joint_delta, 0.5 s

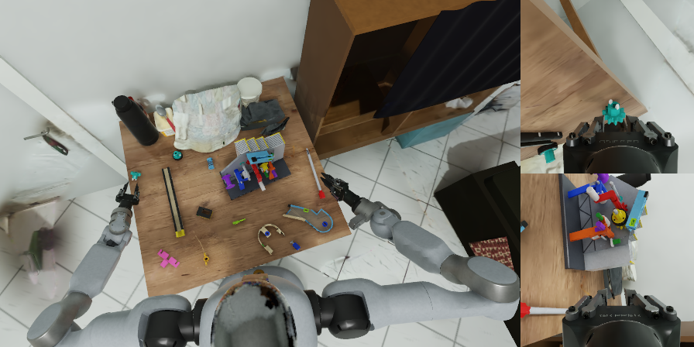R joints -90 -9 7 111 -10 13 29, 460 -294 174, 77 57 -28, 34 0 94, 26. L joints 89 -16 -17 -90 130 0 12, 540 538 44, 87 8 -49, 15 90 40, 34. Camera 78 -21 1264, 36 -2 -93, -8 -100 -1

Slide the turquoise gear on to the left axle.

R500500500500500500500501 L424454535541544475473501
